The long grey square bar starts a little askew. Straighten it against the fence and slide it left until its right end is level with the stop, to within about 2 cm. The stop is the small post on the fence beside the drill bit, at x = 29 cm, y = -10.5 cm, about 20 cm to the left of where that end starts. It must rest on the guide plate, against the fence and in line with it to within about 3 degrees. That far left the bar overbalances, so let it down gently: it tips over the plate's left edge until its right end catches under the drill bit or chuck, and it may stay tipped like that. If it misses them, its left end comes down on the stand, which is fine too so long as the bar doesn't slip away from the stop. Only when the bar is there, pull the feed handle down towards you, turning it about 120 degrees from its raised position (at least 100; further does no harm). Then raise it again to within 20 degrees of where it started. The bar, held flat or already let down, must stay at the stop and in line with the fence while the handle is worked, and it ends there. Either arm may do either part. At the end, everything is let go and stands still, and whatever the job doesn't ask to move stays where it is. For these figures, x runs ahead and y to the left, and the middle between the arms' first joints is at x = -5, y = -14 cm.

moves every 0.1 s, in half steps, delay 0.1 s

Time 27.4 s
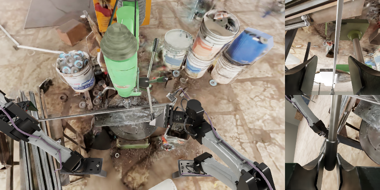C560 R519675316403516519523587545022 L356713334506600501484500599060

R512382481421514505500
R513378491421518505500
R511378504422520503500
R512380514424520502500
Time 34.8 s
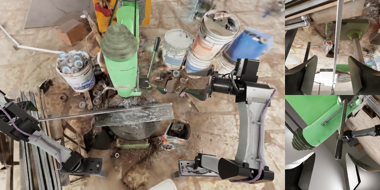C560 R549627336418536544500578437061 L356713334507600501484500599060

R497492497501496504500
R497492497501496504500
R495494496501496504500
R495492496501496504500
done
